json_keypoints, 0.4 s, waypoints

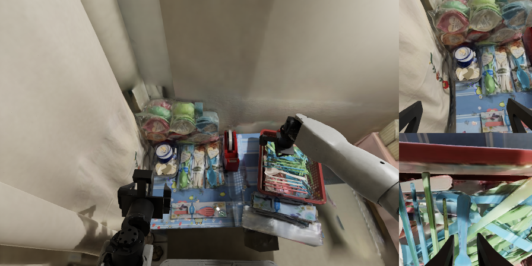R 595 -281 87, 0 0 -100, 99 -17 0, 23. L 353 218 329, 81 5 -58, -2 -99 -12, 88. Base. Camera 158 60 889, 56 2 -83, 1 -100 -2
{"right": {"points": [594.3, -281.5, 207.4, 573.7, -277.6, 87.4, 615.9, -284.9, 87.5]}, "left": {"points": [255.7, 211.5, 398.5, 352.2, 164.2, 322.6, 354.7, 271.2, 335.7]}, "base": [0.0, 0.0, 0.000]}

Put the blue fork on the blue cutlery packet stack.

{"right": {"points": [593.1, -281.4, 203.3, 571.2, -277.2, 83.4, 614.6, -284.6, 83.3]}, "left": {"points": [255.7, 211.5, 398.6, 352.2, 164.2, 322.7, 354.7, 271.2, 335.9]}, "base": [0.0, 0.0, -0.001]}
